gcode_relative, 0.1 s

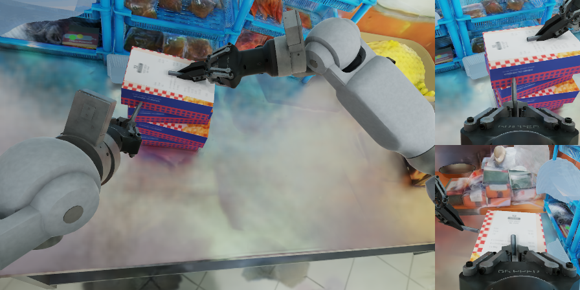R 548 101 217, 9 87 -48, 100 -9 1, 9. L 449 198 187, 68 -29 -67, -39 -92 0, 7. Camera 130 210 714, 44 -29 -85, -11 -96 27

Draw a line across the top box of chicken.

T1 G91 G1 X0.3 Y-0.5 Z-0.3 A0.0 B0.0 C0.0 S0.0
T2 G91 G1 X-0.7 Y-7.0 Z-0.2 A0.0 B0.0 C0.0 S0.0
